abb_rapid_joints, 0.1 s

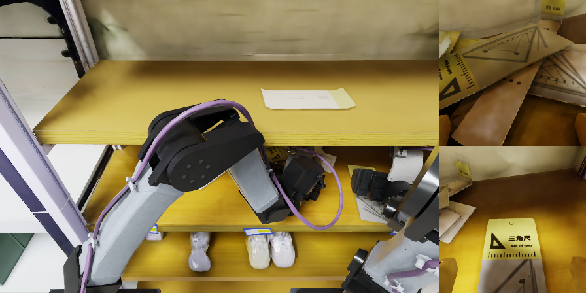R joints -45 72 8 36 -29 -15, 264 -374 65, 89 -18 -42, -20 -98 -1, 84. L joints -62 132 65 40 -37 -16, 336 -193 16, 87 -34 -35, -37 -93 -1, 92. Camera -155 6 526, 76 1 -65, 0 -100 -1
T_ROB_R: MoveAbsJ [-44.6,72.4,7.8,35.5,-29.5,-14.8], vmax, fine, tool0;
T_ROB_R: g_MoveTo 84.3;
T_ROB_L: MoveAbsJ [-62.2,131.9,64.9,40.4,-37.5,-16.2], vmax, fine, tool0;
T_ROB_L: g_MoveTo 92.1;

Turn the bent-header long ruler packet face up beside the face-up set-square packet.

T_ROB_R: MoveAbsJ [-44.4,72.6,7.8,35.3,-29.2,-14.9], vmax, fine, tool0;
T_ROB_R: g_MoveTo 84.7;
T_ROB_L: g_MoveTo 88.7;
